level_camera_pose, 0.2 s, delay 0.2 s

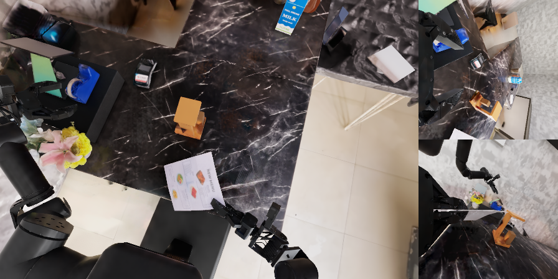R 22 833 -41, -80 21 56, 43 86 29, 2. L -502 742 345, 62 57 53, 64 1 -77, 103. Camera 1038, 0 97 23, 100 0 0
R505708240420521556543586529002 L374685336562557553564501423103

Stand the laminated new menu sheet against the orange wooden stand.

R503696255413533537549570553000
